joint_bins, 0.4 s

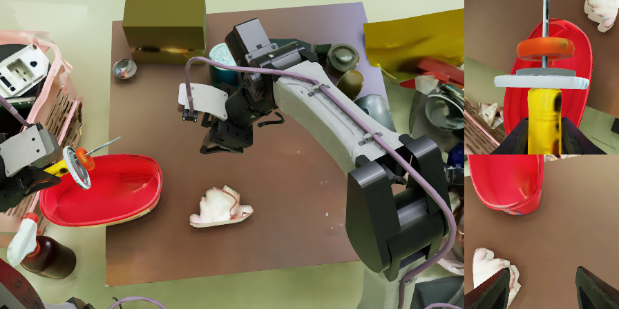R joints 27 113 92 -55 -34 -56, 336 47 143, -8 59 -80, 99 -1 -10, 49. L joints 38 88 71 -80 36 102, 250 298 177, 28 -53 -80, -88 -47 0, 22. Camera -12 6 852, 40 0 -92, 0 -100 1

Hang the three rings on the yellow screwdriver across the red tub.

148 156 165 120 138 146 136 145 123 125 143 130 101 0
